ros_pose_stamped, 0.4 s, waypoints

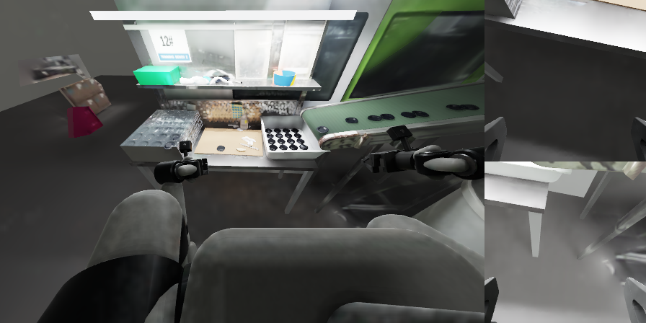R 426 -451 296, 71 -7 -70, 6 -99 16, 89. L 467 277 205, 69 13 -71, 19 -98 1, 90. Base. Camera 64 61 664, 69 0 -72, 0 -100 0
right_pose: {position: {x: 0.4258, y: -0.4511, z: 0.2963}, orientation: {x: 0.921, y: 0.060, z: 0.381, w: 0.062}}
right_gripper: {position: 0.0895}
left_pose: {position: {x: 0.4669, y: 0.2770, z: 0.2054}, orientation: {x: -0.921, y: -0.090, z: -0.377, w: 0.032}}
left_gripper: {position: 0.0897}
base: {forward: 0.0000, left: 0.0000, turn_left: 0.000}

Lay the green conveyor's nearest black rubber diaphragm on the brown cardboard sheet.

right_pose: {position: {x: 0.4258, y: -0.4511, z: 0.2963}, orientation: {x: 0.920, y: 0.059, z: 0.381, w: 0.063}}
right_gripper: {position: 0.0894}
left_pose: {position: {x: 0.4668, y: 0.2769, z: 0.2054}, orientation: {x: -0.921, y: -0.090, z: -0.378, w: 0.032}}
left_gripper: {position: 0.0893}
base: {forward: 0.0188, left: 0.0054, turn_left: -0.004}
